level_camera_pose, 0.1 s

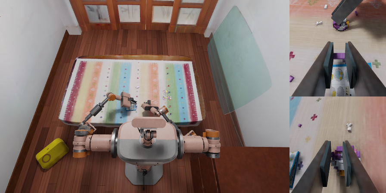R 30 1392 672, -35 67 66, 92 37 11, 14. L -71 1365 665, 76 64 6, 7 1 -100, 14. Camera 1425, 1 88 47, 100 -2 0
R507848418465567566592537511014 L482841416576564506507501400014

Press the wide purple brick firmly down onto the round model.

R507848418466567566592536511013 L482841416576564506507501400010
